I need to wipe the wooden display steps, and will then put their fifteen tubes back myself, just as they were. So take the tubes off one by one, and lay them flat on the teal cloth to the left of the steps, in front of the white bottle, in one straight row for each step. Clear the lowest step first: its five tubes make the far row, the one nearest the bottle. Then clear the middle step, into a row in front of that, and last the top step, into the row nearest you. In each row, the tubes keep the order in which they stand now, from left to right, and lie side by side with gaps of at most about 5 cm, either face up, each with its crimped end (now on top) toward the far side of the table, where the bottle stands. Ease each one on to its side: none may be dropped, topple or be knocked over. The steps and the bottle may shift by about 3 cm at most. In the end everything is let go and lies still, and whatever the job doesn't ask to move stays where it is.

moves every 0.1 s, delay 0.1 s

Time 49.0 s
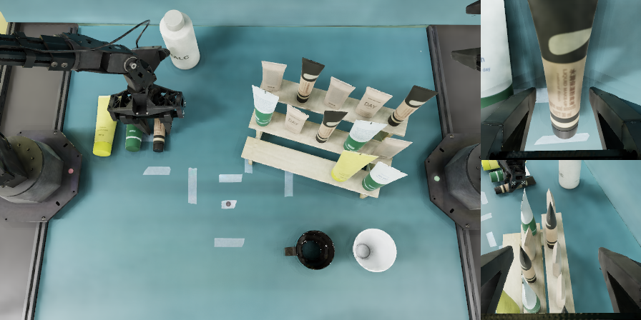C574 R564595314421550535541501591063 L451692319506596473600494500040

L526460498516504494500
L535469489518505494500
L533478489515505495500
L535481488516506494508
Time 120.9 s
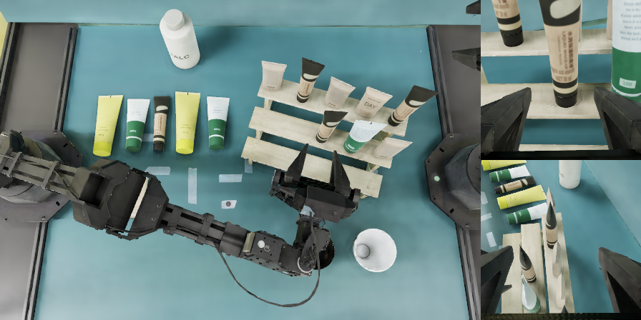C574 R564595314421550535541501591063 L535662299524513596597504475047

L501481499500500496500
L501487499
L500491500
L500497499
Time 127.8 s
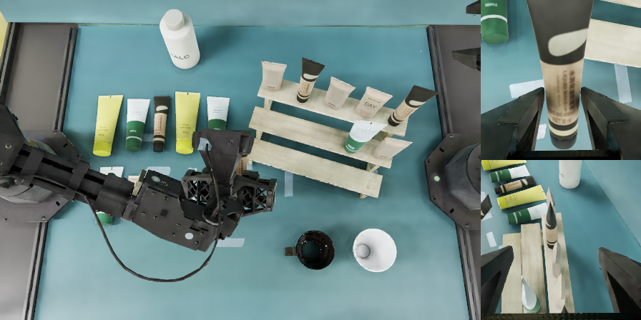C574 R564595314421550535541501591063 L496665289519581556598487485027

L469523496486497505490
L468525496486497505490
L463528494483498505490
L468525496486498505490
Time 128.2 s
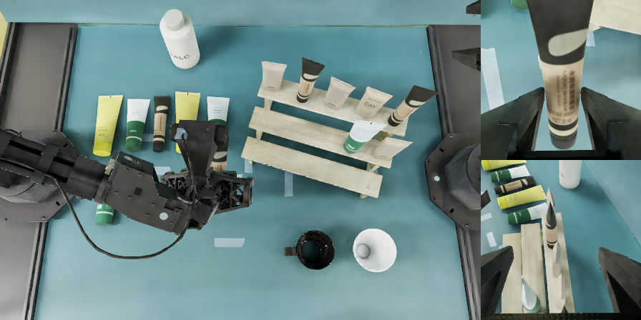C574 R564595314421550535541501591063 L485670285517591537598486490027

L467526496486497505490
L463529494483498506490
L469526495486498505490
L467528495485497505490
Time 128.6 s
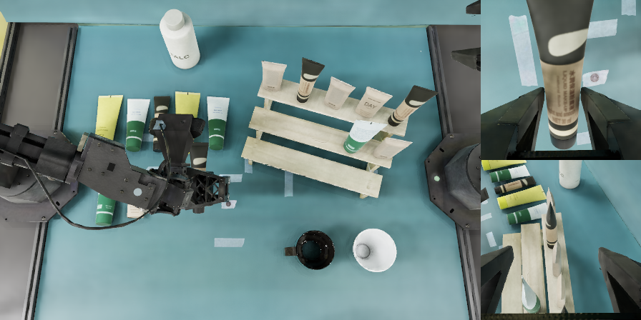C574 R564595314421550535541501591063 L476673283516596522599486492027

L462531493483497506490
L468528495486497506490
L469529496486496506490
L469530495485497506490
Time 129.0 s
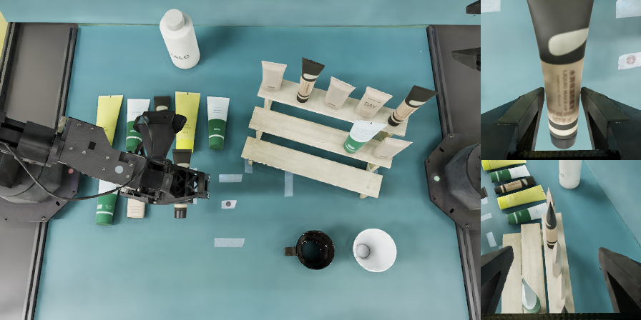C574 R564595314421550535541501591063 L467678281514599504599486495027

L469531496486496506490
L478525498491496506490
L483526499494497506490
L485527499495497506490
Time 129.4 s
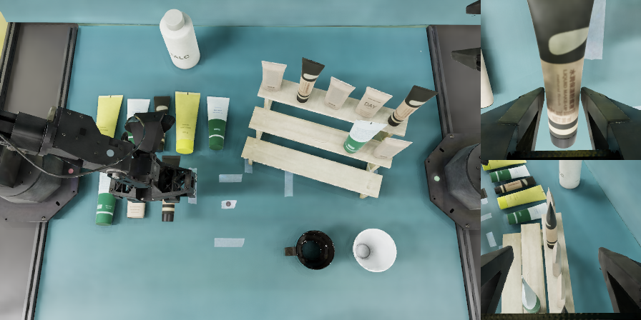C574 R564595314421550535541501591063 L461683279513599491599486498027

L486529500496497506490
L486528500496497506490
L486526500497497506490
L486525501497497507490
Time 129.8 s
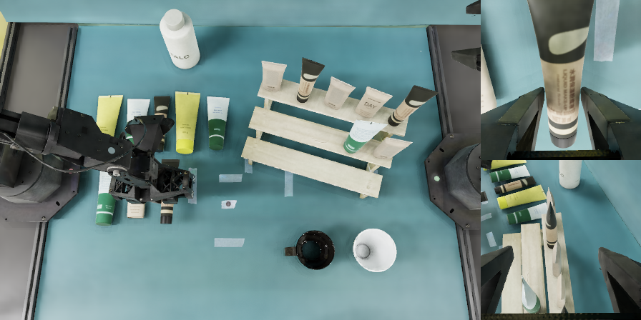C574 R564595314421550535541501591063 L460686279514598486599486498027

L486525501497498507490
L486525501497498507490
L486524501498497507490
L487521501499497507490
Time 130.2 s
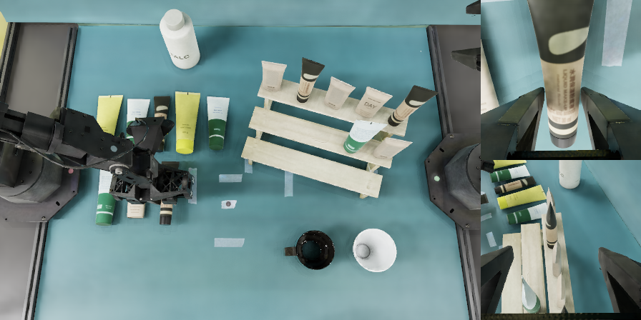C574 R564595314421550535541501591063 L459689278513598483599486498027

L488519501499497506490
L488518502499498506490
L488517502500498507490
L488517502500498507490
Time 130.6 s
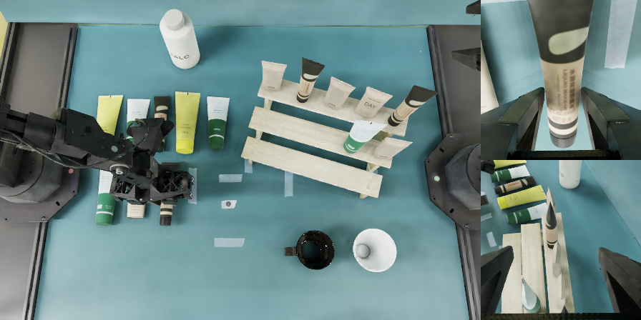C574 R564595314421550535541501591063 L458690278514597483599486499027

L489516502500498507490
L491512501500498505490
L495507501500498503490
L496504500
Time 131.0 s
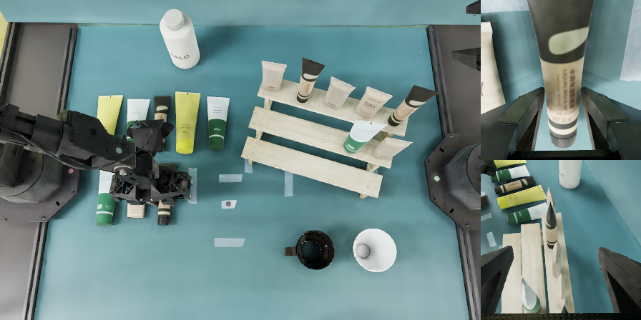C574 R564595314421550535541501591063 L456693279509598483600491500027

L498502500
hold
hold
hold
L500501500500500500520
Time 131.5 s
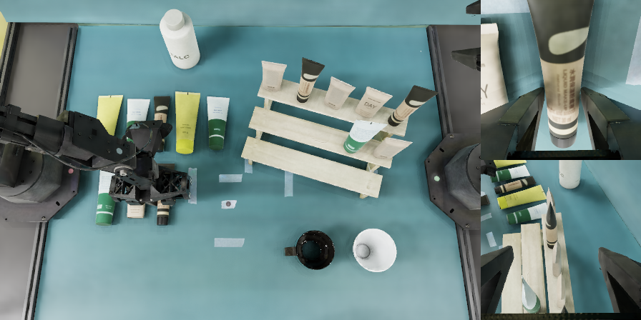C574 R564595314421550535541501591063 L456694279508598483600492501027

L500500500500500500520
L499501500500500500515
L498501500
L498501500
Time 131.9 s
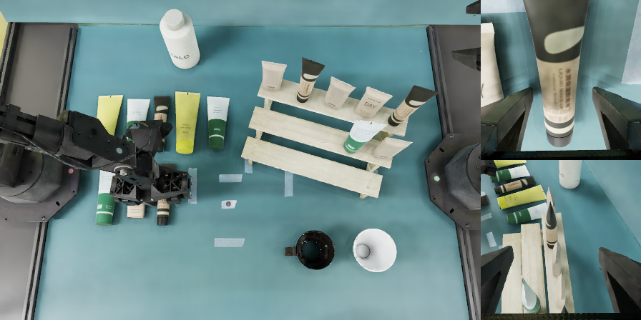C574 R564595314421550535541501591063 L456694279510598483600491501045

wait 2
L501494500
L504486501
L508471503504502499500
L515457506509502496500
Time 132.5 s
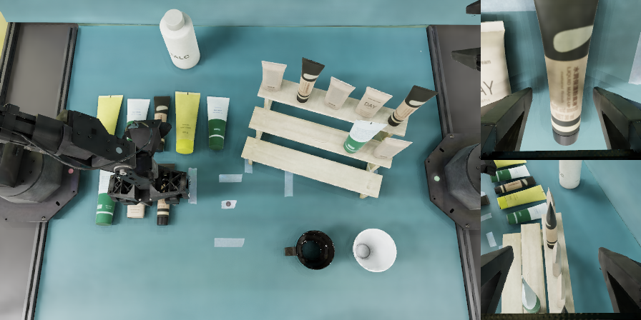C574 R564595314421550535541501591063 L455692279507598484600494501045

L527458505515504494500
L536465503519507493500
L542471502521508493500
L544475503521507493500
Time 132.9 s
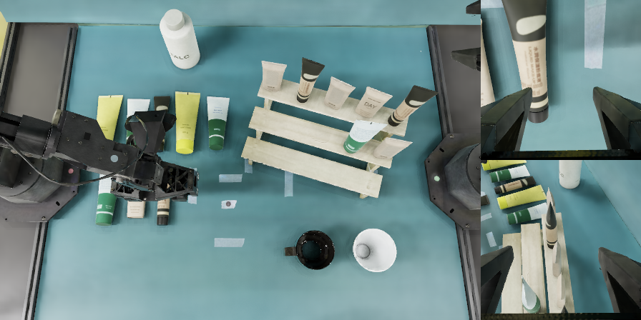C574 R564595314421550535541501591063 L463681281510599501599490498045

L532482502515505495500
L533483502515505495506
L539481502517505494506
L532483500513505495500
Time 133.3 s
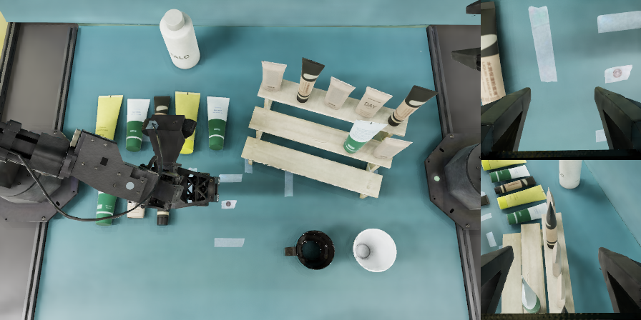C574 R564595314421550535541501591063 L474676283515597521599487491049

L533483500514505495500
L538481502517505494500
L531483500513504494500
L533482499514505494506
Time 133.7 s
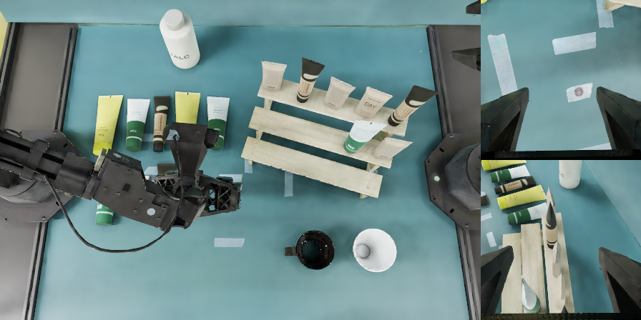C574 R564595314421550535541501591063 L484673284519591537598486484051

L539480501517505494506
L531482500514504495500
L533480500514504494500
L539478501517505493500
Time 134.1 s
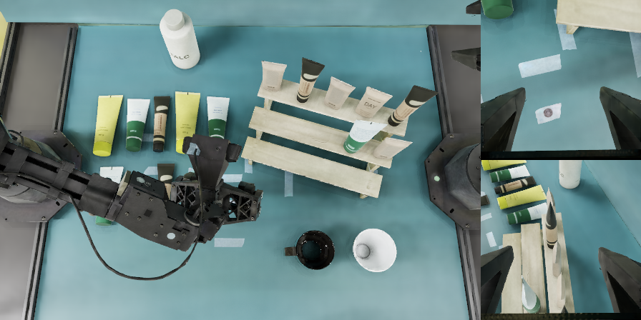C574 R564595314421550535541501591063 L494671285524583551597486478056

L532480500513504494500
L533480499514504494500
L539478501517505493500
L531480499513504494500
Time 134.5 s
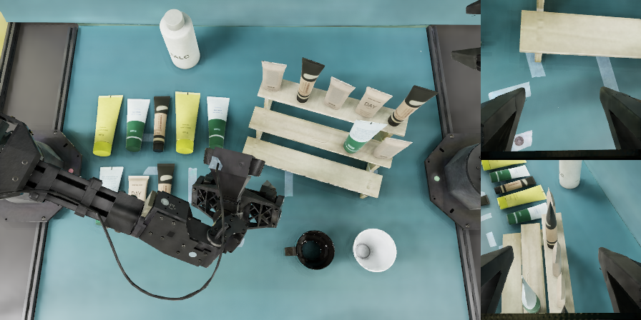C574 R564595314421550535541501591063 L504668286529571564595487472056

L533478500514504494500
L538476501517504493500
L531477500514504494500
L532477500515505494500
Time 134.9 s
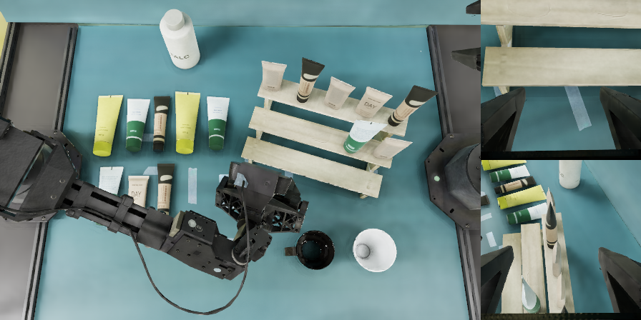C574 R564595314421550535541501591063 L515666288533558575594489466056

L538474500517505493500
L530476499513504494500
L531476500514504494500
L538473502517505493500
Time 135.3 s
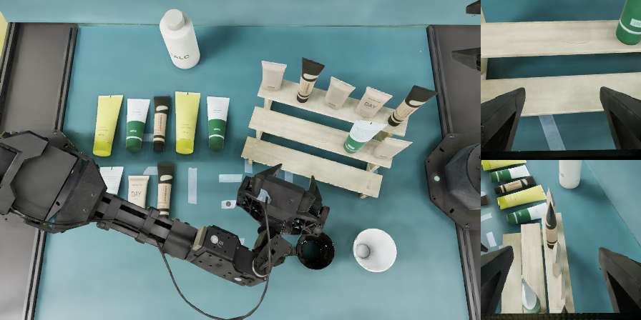C574 R564595314421550535541501591063 L525664288538543582592493461056

L530475501514504493500
L530474504514503493500
L532473506515503493500
L529474507514502493500
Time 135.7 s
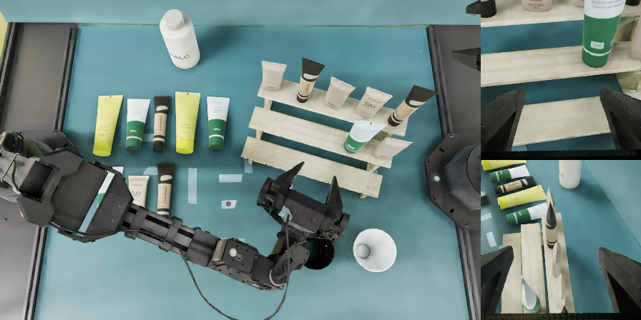C574 R564595314421550535541501591063 L535662288544527586589497455056

L525475509513502493500
L522476508512502493500
L520477508511502493500
L517476506510502494500
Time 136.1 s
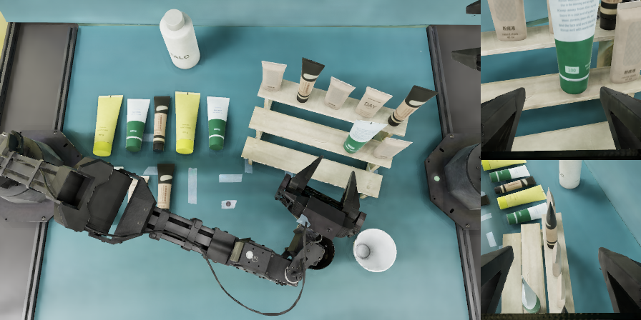C574 R564595314421550535541501591063 L544662291547511587588502452056

L511476504507502494500
L508477504503501495500
L507477505501500495500
L507479506500500495500
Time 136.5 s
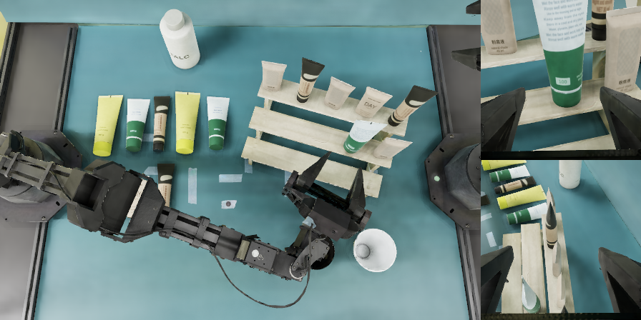C574 R564595314421550535541501591063 L546662293549506587587504451056

L507479508501500496500
L507479508501500496500
L506479505500500496500
L504477503500500495500
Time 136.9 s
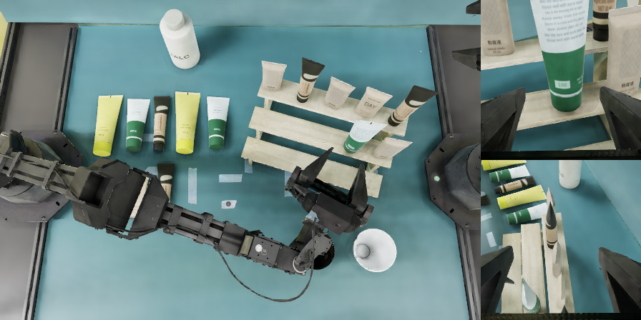C574 R564595314421550535541501591063 L548663296548505587587504451056

L503476500500500495500
L503477499500501495500
L503477499501501496500
L503476499501501496500
L502478500500500496500
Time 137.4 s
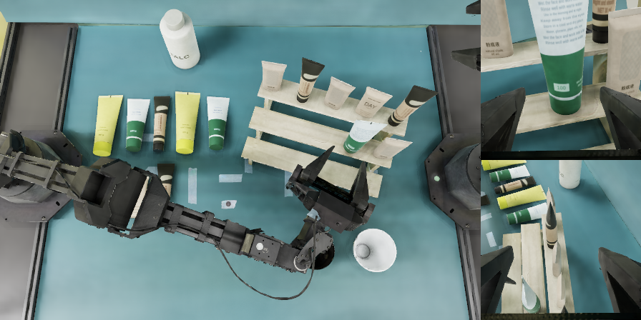C574 R564595314421550535541501591063 L548663296549505587587504451056

L501480500500500496500
L501484500500500497500
L500490501
L500495501
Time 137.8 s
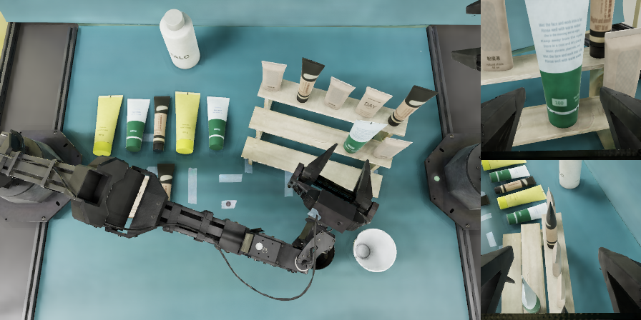C574 R564595314421550535541501591063 L548659296549503587587501451056

L500497501
hold
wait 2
L503504508
L506507514
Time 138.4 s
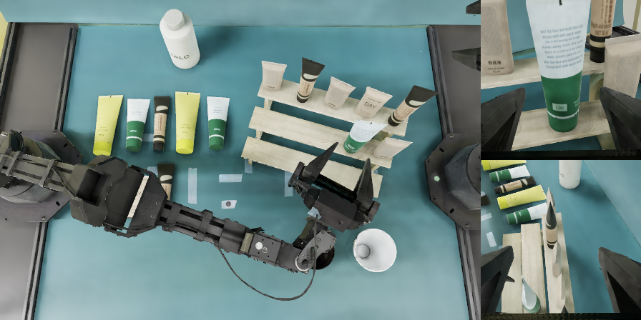C574 R564595314421550535541501591063 L548658296549503587587501451056

L507510517
L507513516
L507517512
L507520508
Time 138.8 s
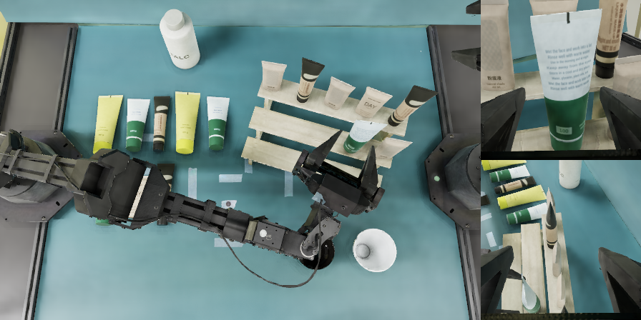C574 R564595314421550535541501591063 L550656302548502587587499452056

L505519505
L505518505
L506519504
L506519505
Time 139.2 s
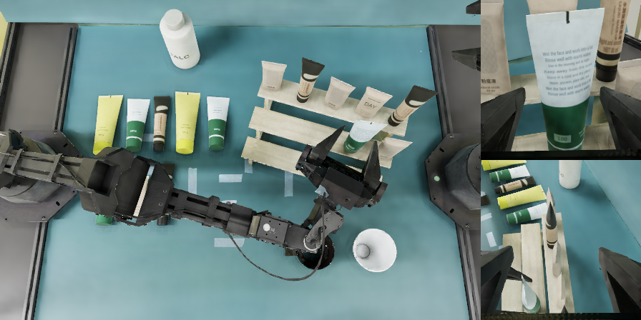C574 R564595314421550535541501591063 L552657304549502587587498451056

L505519506
L503517504
L502517501
L501516500
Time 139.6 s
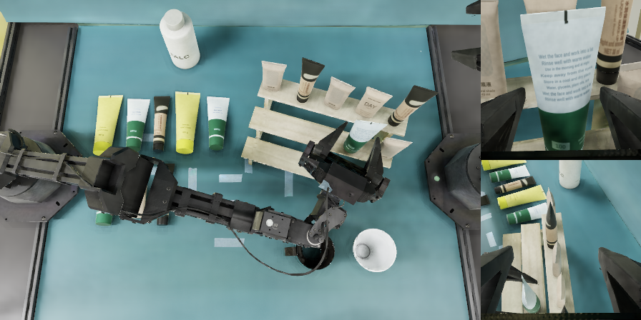C574 R564595314421550535541501591063 L554658306549502587587498451056

L501516499
L501516499
L501517499
L500513499
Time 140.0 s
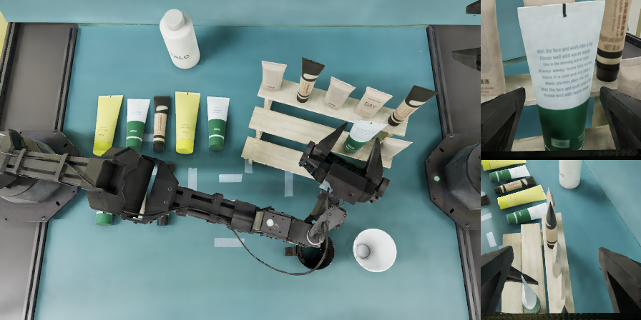C574 R564595314421550535541501591063 L554660306549502587587499451056

L500506499
L500503499
L500503499
L500502499
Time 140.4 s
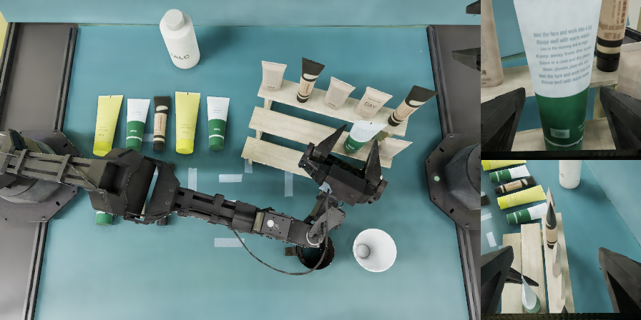C574 R564595314421550535541501591063 L554662306549503587587501451056

hold
hold
hold
hold
L500500499499500500467
